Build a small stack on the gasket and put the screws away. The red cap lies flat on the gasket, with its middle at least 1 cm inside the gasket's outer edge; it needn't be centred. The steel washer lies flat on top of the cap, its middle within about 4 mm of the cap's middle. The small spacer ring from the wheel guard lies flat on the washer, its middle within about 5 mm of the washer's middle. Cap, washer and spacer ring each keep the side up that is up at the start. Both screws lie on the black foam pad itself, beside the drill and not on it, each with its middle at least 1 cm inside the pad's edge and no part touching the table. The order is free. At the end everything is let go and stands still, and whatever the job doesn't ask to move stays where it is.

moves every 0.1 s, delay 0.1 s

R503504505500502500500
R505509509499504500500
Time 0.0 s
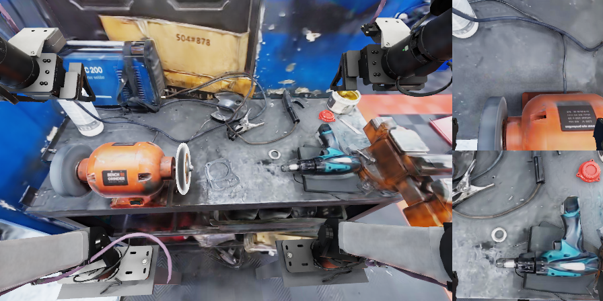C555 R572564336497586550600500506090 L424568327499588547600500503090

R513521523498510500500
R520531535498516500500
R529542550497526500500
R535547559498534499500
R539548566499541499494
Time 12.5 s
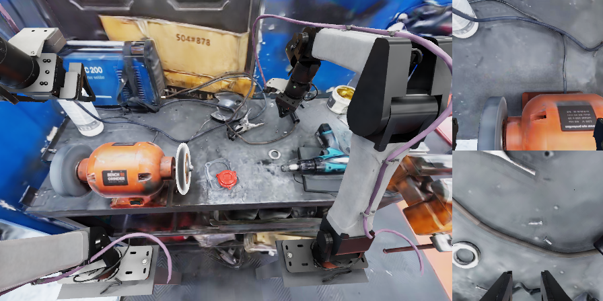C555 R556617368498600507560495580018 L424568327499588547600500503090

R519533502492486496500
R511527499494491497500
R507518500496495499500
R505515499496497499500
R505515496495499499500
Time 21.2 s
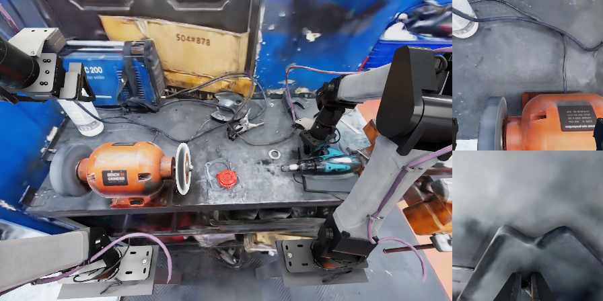C555 R578640344500600492588504547006 L424568327499588547600500503090

R510498515507502499495
R510497515506502499495
R510497515506502498514
R510497515506502498510
R510497515506502498508
R512498517507501496500
R512498516507501496500
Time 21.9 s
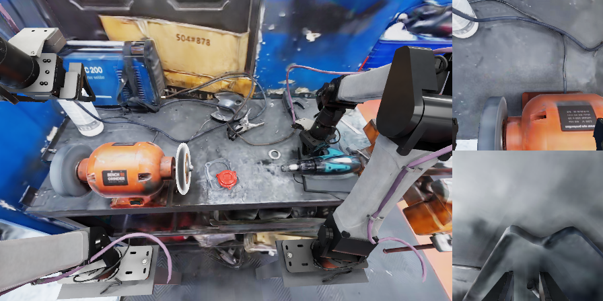C555 R578639344497600492588506547016 L424568327499588547600500503090

R512498516507501496500
R511498515506501496500
R510498515506501496500
R510498515506501496500
R510498514506501496500
R510498514506500496500
R509498514506500496500
R509497514505500496500
R509498513505500496500
R509498513505500496500
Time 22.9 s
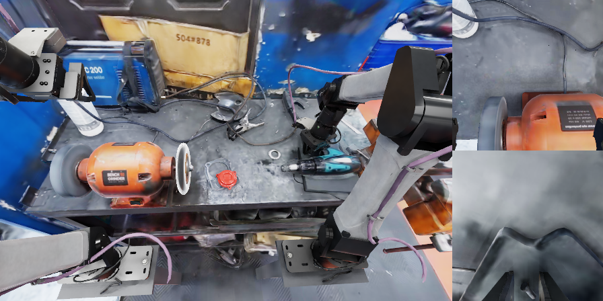C555 R578639345498600494589505546016 L424568327499588547600500503090

R507498511504500497500
R500498501
R496498494
R495498492497499502500
R495498492497499502500
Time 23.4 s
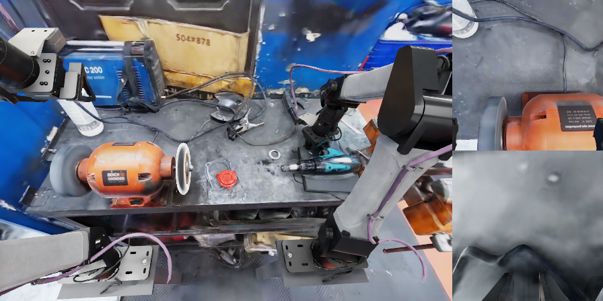C555 R582639350502600500589498545016 L424568327499588547600500503090

R495498493497499502500
R496498493498499502500
R497498493
R497498494
R497498495
R497499496
R498499497
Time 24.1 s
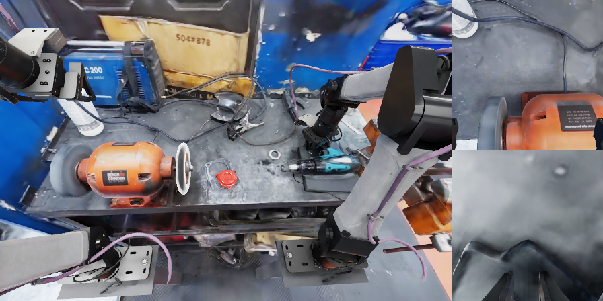C555 R582639349502600498589499546016 L424568327499588547600500503090

R498499500
R499499500
hold
hold
hold
hold
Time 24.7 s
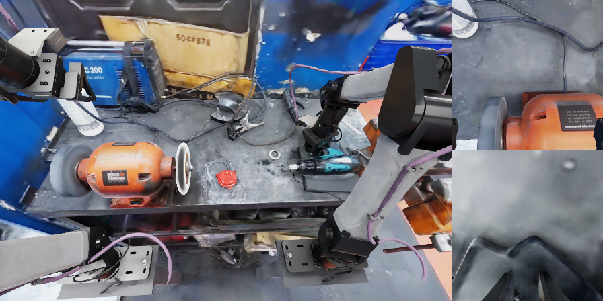C555 R581639348501600498589500546016 L424568327499588547600500503090

R500499502
R500499502
R501499502
R501499502
R501492502
R500485503
R495473506501506500500
R490463509502511500500
R478455518505524501500
R466453522506534502500
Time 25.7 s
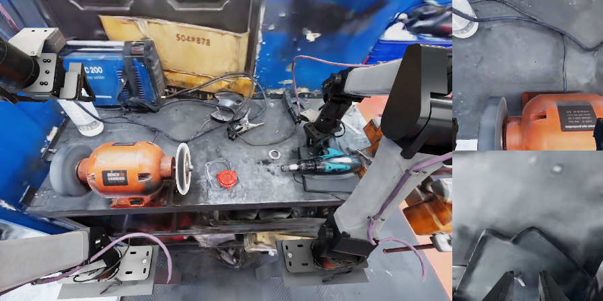C555 R580632350501600500591499541016 L424568327499588547600500503090

R456461527507544502500
R452471531507550502500
R456488531507550501500
R462501533506548500500
R475518528503541499500
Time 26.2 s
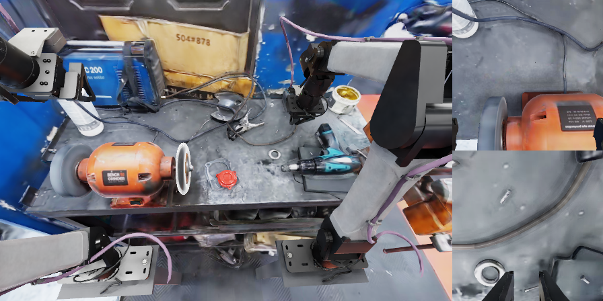C555 R561618361500599512600501497016 L424568327499588547600500503090

R486528525502534497500
R496527520502523496500
R501522519503515496500
R503514517504509497500
R504510514503506497500
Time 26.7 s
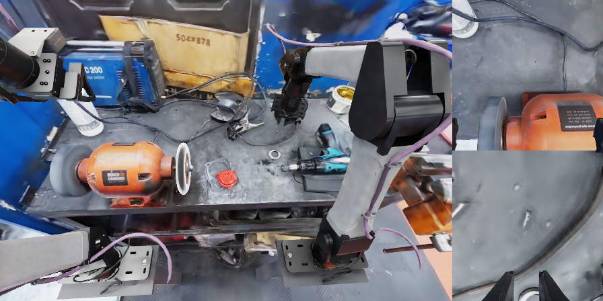C555 R555625365503599511595501468016 L424568327499588547600500503090

R504508511502504496500
R504509509501503496500
R504508508501502496500
R504509508501502496500
R503507508501502497500
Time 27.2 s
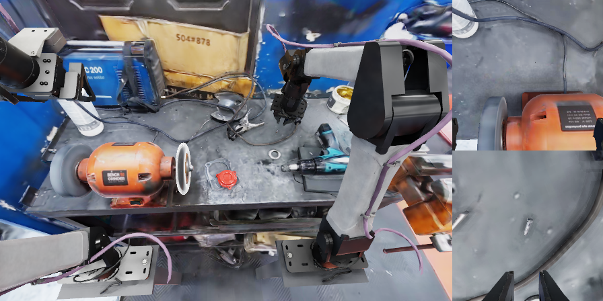C555 R555626367504599512594501465016 L424568327499588547600500503090

R501503506
R500499505
R499497503
R499498501
hold
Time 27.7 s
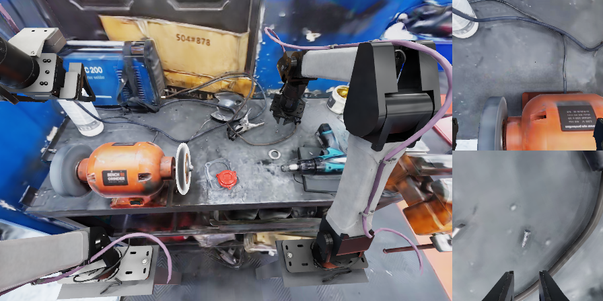C555 R556628369507599513593499463016 L424568327499588547600500503090

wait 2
R500505500
R500510500500501500500
R501520502500504500500
R502530502499506500500
R502534500498506500500
R503532498498505500500
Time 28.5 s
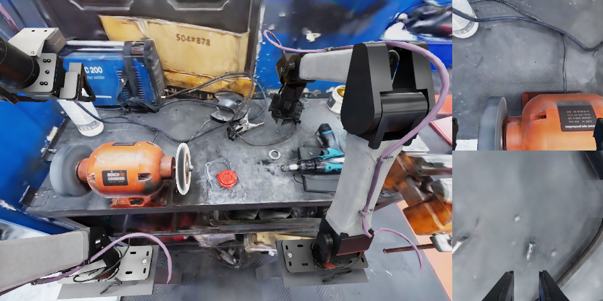C555 R556631371507599514592499461016 L424568327499588547600500503090

R503525499499503500500
R503520499
R503519499
R504519497
R504515495
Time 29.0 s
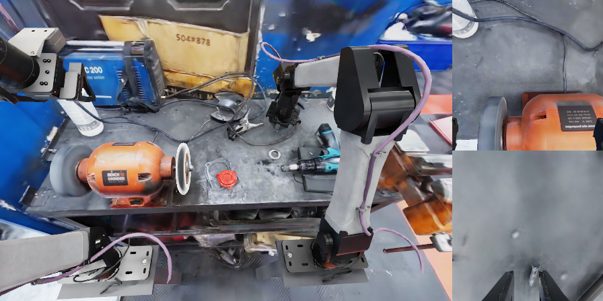C555 R556638372507599514591500458016 L424568327499588547600500503090

R504512494498501499505
R504509494
R504508493
R504508493497501500500
R504509492497501500500
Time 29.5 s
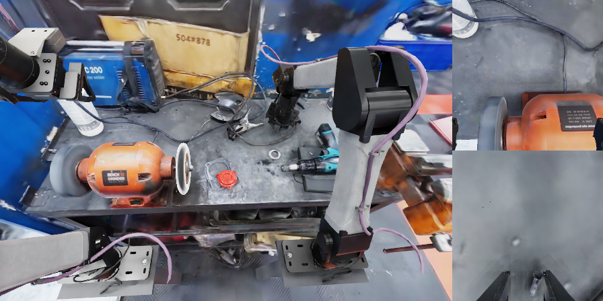C555 R556640372507599515591500458020 L424568327499588547600500503090

R504508493
R503506495
R501502498
hold
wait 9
R501501499499500500480
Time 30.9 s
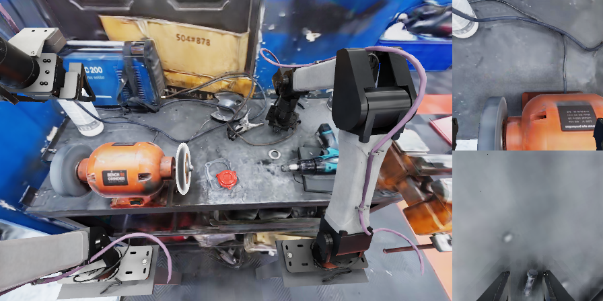C555 R556641371507599513591499458020 L424568327499588547600500503090

R501501499499500500480
R501501499499500500493
R501501498
R501501498
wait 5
R501495500
R501489500
R503477496
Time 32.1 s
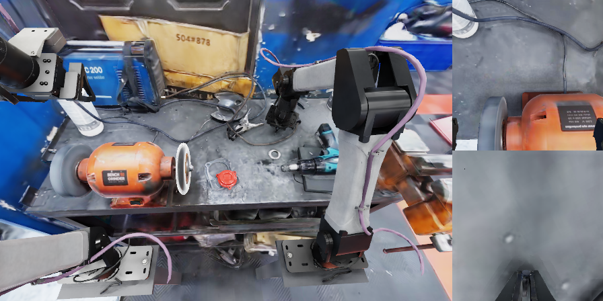C555 R556641371507599513591499458005 L424568327499588547600500503090

R505465493499499500496
R514451480498498502496
R522438471498496503496
R531440459498495505496
R536455446496493506496
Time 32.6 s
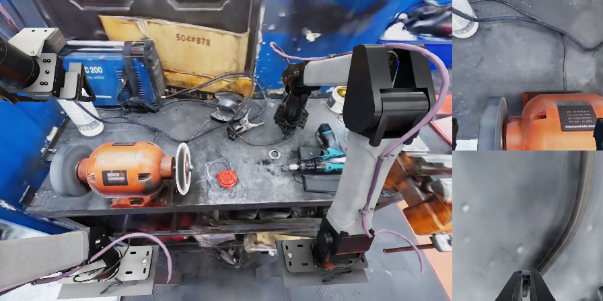C555 R563634363506600505590496457005 L424568327499588547600500503090

R532483442494492505496
R527501448494491505496
R514511468498491504496
R506514487502491503496
R500508504507493502496
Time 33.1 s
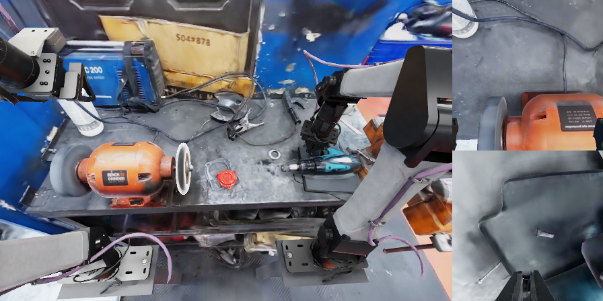C555 R577634340502600491591495459005 L424568327499588547600500503090

R498504513509495502496
R497503514508496501496
R497504512507497501496
R497505510506497501496
R497505509505498501496
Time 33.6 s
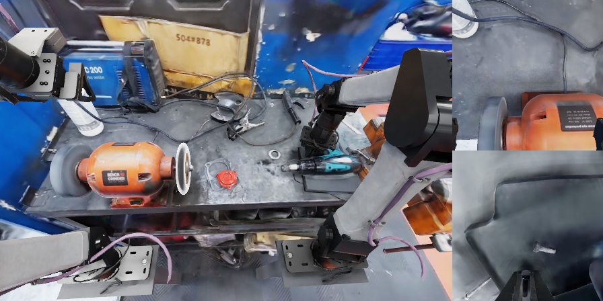C555 R577638340501600493593497463005 L424568327499588547600500503090

R497501509505498501496
R497498508504498501496
R497498507504498501496
R497497507504498501496
R497497507504498501514
R497497507503498501511
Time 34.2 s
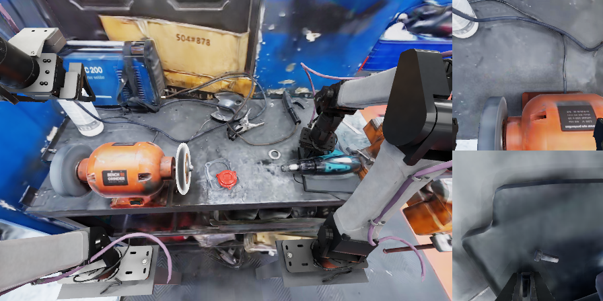C555 R577639340501600494593497463006 L424568327499588547600500503090

R497498506503498501509
R497498504
R497498503
R498498502
R499498502
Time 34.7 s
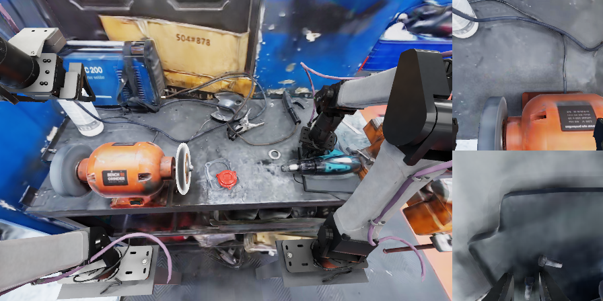C555 R577639341500600496593498464016 L424568327499588547600500503090

R499498502
R500498501
R500498501
R500498501
R500498501
R500498501
R500498500
R500498501
R500498501
R500498501
R500498501
R500498501
R500492501
R500486501
R494473502501501499500
R489463503502502499500
R471454503504504497531
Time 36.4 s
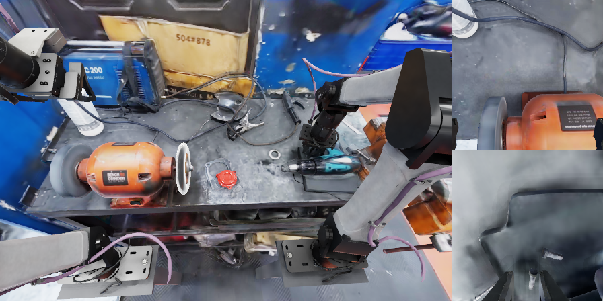C555 R576635343500600499593499464016 L424568327499588547600500503090

R457451500506507496531
R445465493506509495530
R443480488507512495514
R457503488505513494508
R472521490503513494500
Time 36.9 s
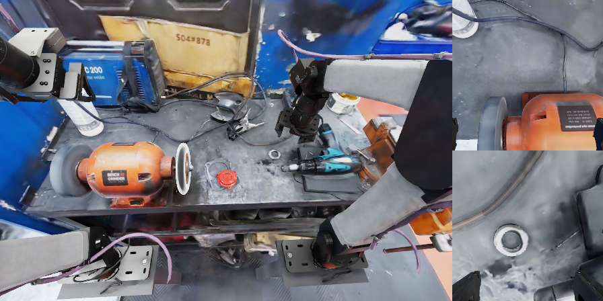C555 R554620343502599511593502464060 L424568327499588547600500503090

R491525497502512495500
R502522504502510496500
R507517507502507496500
R507514505500505496500
R507511502499504496500
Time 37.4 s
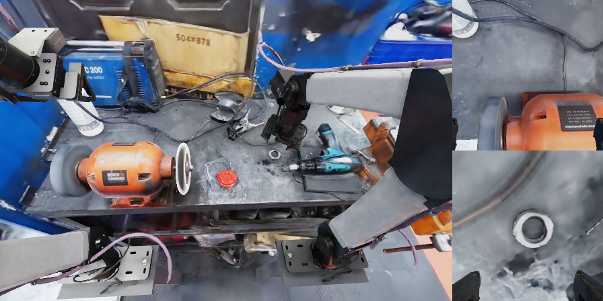C555 R548625342504599513590502457060 L424568327499588547600500503090

R507510501499503496500
R507510500498502496500
R507510500498502496500
R506509499498502496500
R505505499499502497500
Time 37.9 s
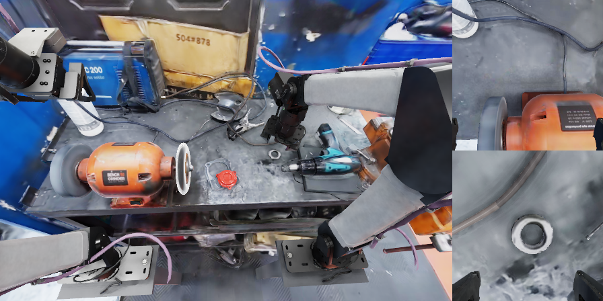C555 R548626342506599513590501456060 L424568327499588547600500503090

R503502499
hold
hold
hold
hold
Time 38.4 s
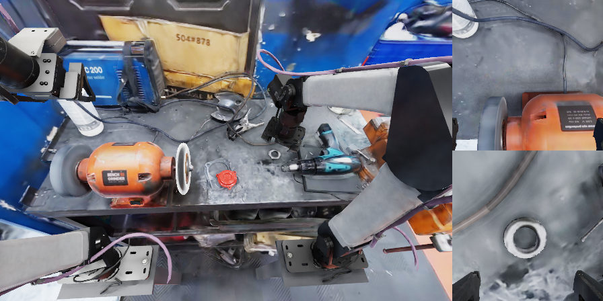C555 R550627342508599512589498454060 L424568327499588547600500503090

R500504501
R500509502
R501520503
R501528505
R501527506
R501521508
R501514509503499501500
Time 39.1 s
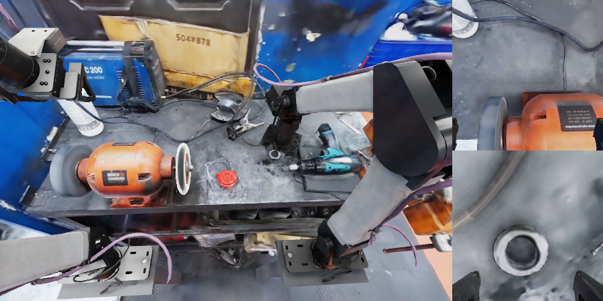C555 R550636341509599510589497454060 L424568327499588547600500503090

R500512509503499501500
R501512507
R501511505
R501507504
R500503503
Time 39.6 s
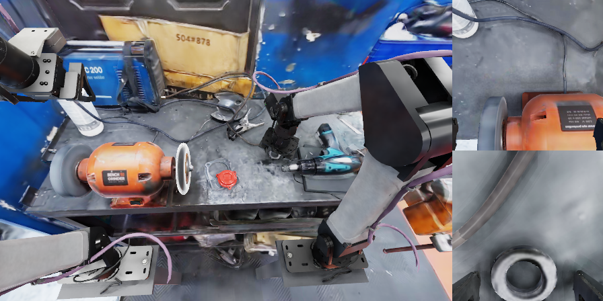C555 R550641343509599512588498453060 L424568327499588547600500503090

R500502503
R500501503
R500502503
R500502503
R500501503
R500502503
R500502503
R500502503
R500501503
R500501503
R500502503
R500502503
R500503503
R500503503
R500503503
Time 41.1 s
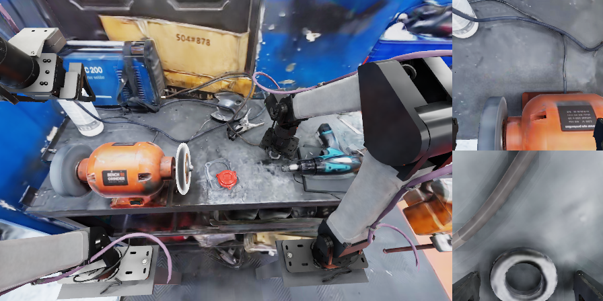C555 R550641343509599512589498454060 L424568327499588547600500503090

R500503503500499501474
R500503502500499501474
R501503500499499500485
R501503498499499500492
R501503498499500500492
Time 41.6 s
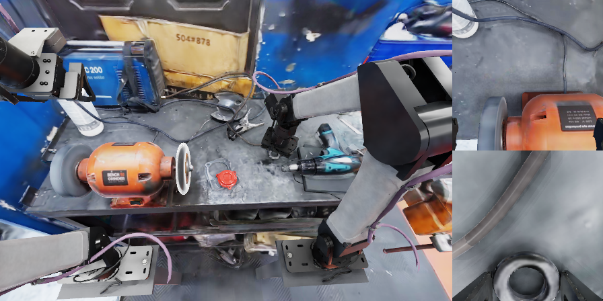C555 R550641344508599513589499455043 L424568327499588547600500503090

R501503498499500500492
R501503498
R501502498
R501502498
R501502498
R501503498
R501502498
R501502498
R501502498
R501502498
R501503498
R501502498
R501502498
R501502499
R501496498
R500489498
R495476494
R489463490
R472449478
R456437470
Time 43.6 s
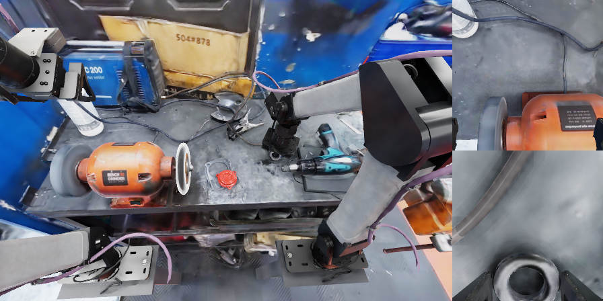C555 R550639342509599510589497455043 L424568327499588547600500503090

R442438459503501501490
R440446451502503501490
R442458445500506500490
R444465443500507499490
R445475449501508499490
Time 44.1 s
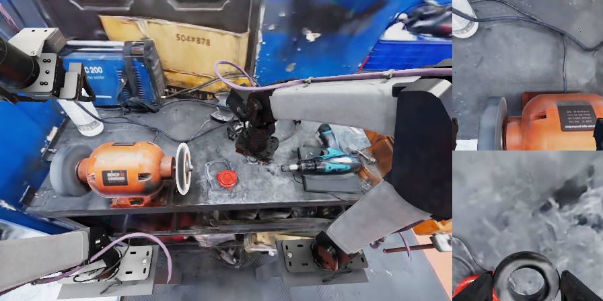C555 R525624326507599511592498461043 L424568327499588547600500503090

R445483456503509500490
R457501472502510499490
R467515485502509499490
R484515499502508499490
R491509508504506502490
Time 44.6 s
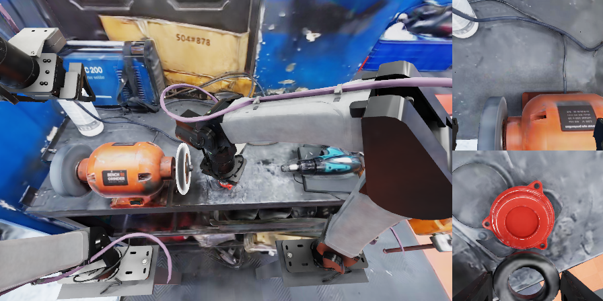C555 R505627312510599509591495458043 L424568327499588547600500503090

R495501511505504503490
R499498510504502502490
R502497506503502500490
R503496503
R502494500
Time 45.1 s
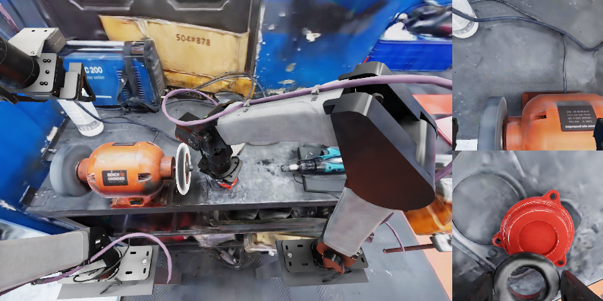C555 R504631315508599511589498455043 L424568327499588547600500503090

R502493499
R503493499
R503493499
R503494499
R502494498
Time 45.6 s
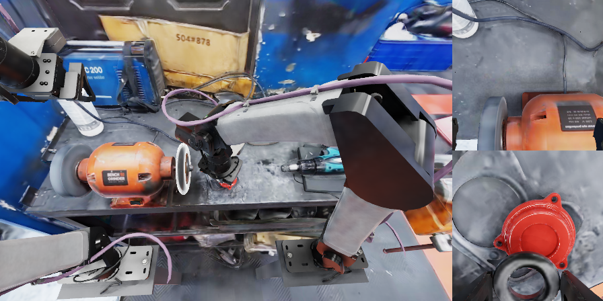C555 R504631316508599512589498455043 L424568327499588547600500503090

R502494499
R501494499
R500494499
R498495500
R498496500
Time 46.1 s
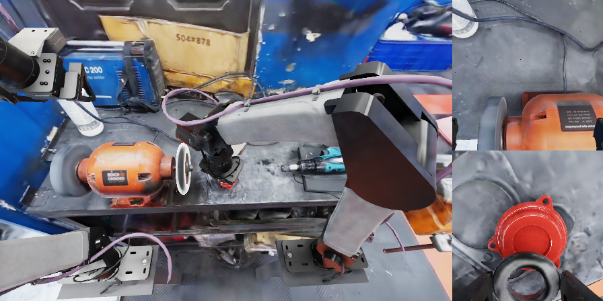C555 R505630315510599512589497454043 L424568327499588547600500503090

R498498500
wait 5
R501503503
R503507505
R505511508
R508516510
R508517510
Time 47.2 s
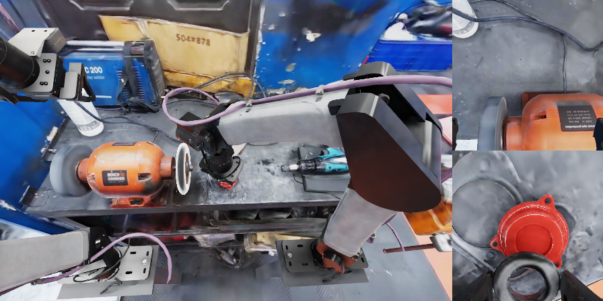C555 R505630316509599513589498454043 L424568327499588547600500503090

R506517509
R502515506
R502516505
R503515503
R504514503
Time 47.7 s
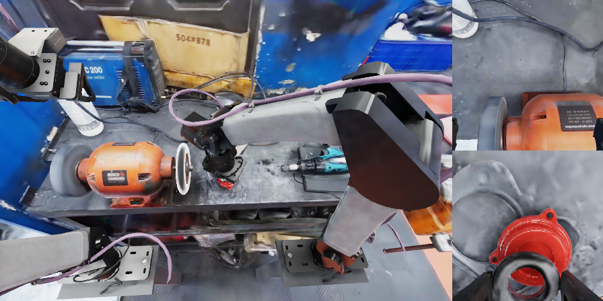C555 R506632318507599514589500454043 L424568327499588547600500503090

R504513502
R505513502
R505513502
R505513502
R504512501
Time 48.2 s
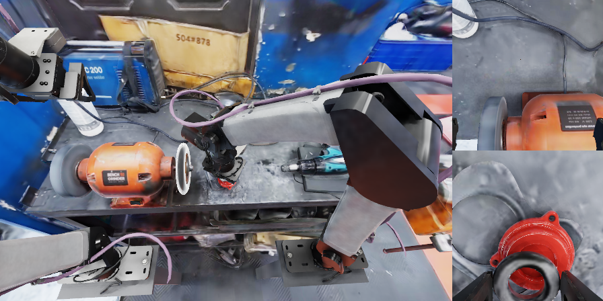C555 R506633318507599514589500454043 L424568327499588547600500503090

R502507500
R500502500
hold
hold
hold
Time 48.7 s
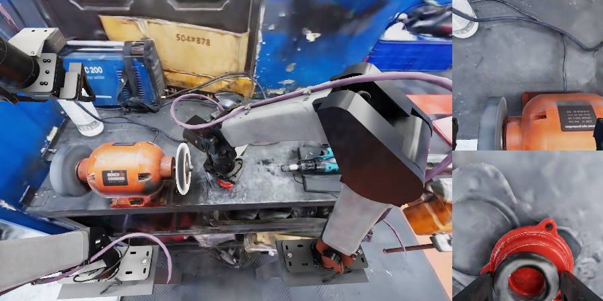C555 R507636318509599513589498455043 L424568327499588547600500503090

R501500500
R502500501501500500490
R502500501
hold
hold
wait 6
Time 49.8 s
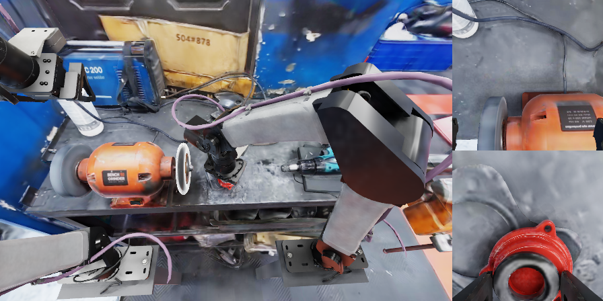C555 R507636318508599513589498455043 L424568327499588547600500503090

hold
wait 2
R500499500500500499514
R500499500500500499514
R500499500500500500511
hold
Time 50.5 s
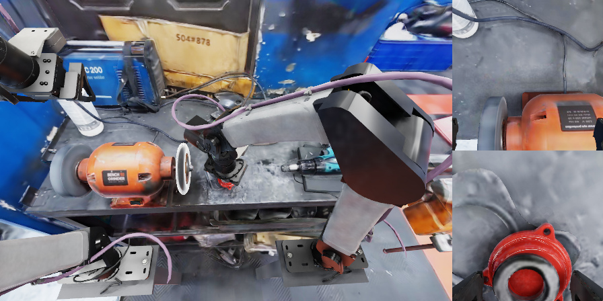C555 R507636319509599514589498455056 L424568327499588547600500503090

R499499499
hold
hold
R499499498
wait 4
R498499499
hold
hold
hold
R499493501
R499487501
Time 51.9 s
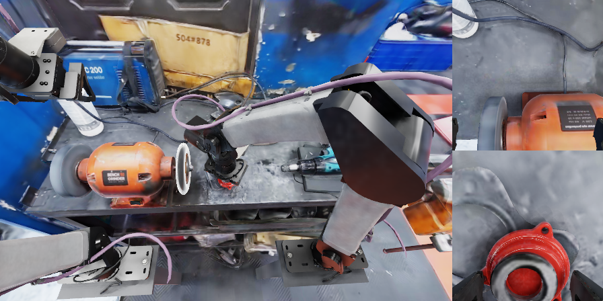C555 R508636318509599514589498455056 L424568327499588547600500503090

R497476510502501499500
R495468518503501499500
R492462537508502496500
R495461550511503493500
R497466563515505488500
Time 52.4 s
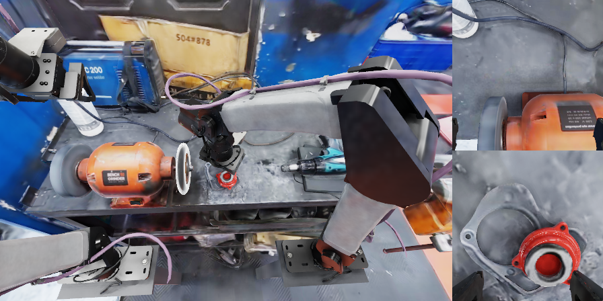C555 R503624325507598518588503453056 L424568327499588547600500503090

R499476570516505483500
R501487574518506479493
R501492577519507478493
R506498580520507478493
R510503582521508478500
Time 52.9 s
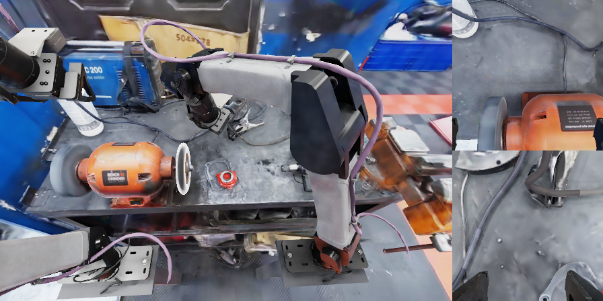C555 R497612354520590538585504447049 L424568327499588547600500503090

R521513581521508478500
R528520580520508478500
R534526572517507479500
R533527567517506482500
R529524555514504486500
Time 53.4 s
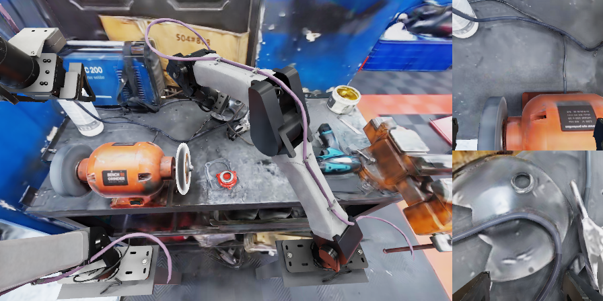C555 R504618382542575552579499439047 L424568327499588547600500503090

R523521546513502489500
R514515535510501493500
R509513527508500495500
R505512518505500495500
R503512512504500496500
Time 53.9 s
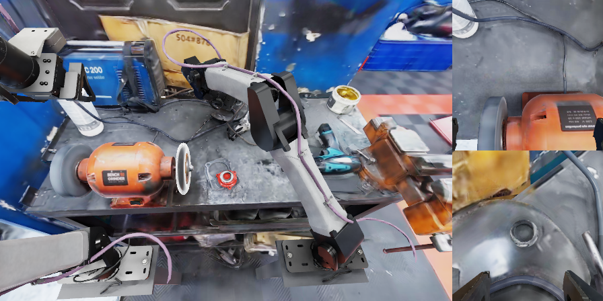C555 R512622395548566558578498437047 L424568327499588547600500503090

R503512509503501496500
R503511508503501496500
R503512507503501496500
R503512507503502496500
R503511505502502497500
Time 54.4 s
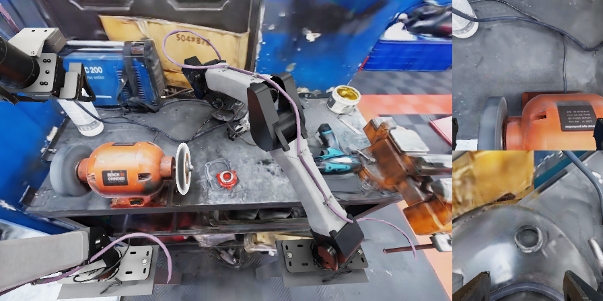C555 R512623396549564559578498438047 L424568327499588547600500503090

R503506503
R502500502
R501495502
R500496501
R499497501
